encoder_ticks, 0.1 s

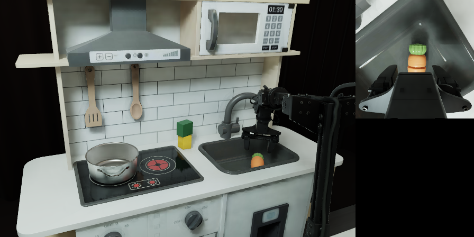R joints -25 12 2 -3 63 14, 341 -169 136, 20 -15 -97, -62 -78 -1, 50. Camera -228 362 497, 84 -41 -36, -43 -90 2
1760,2183,2067,2012,2762,2213,50

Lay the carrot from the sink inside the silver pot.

1758,2189,2073,2003,2760,2223,50
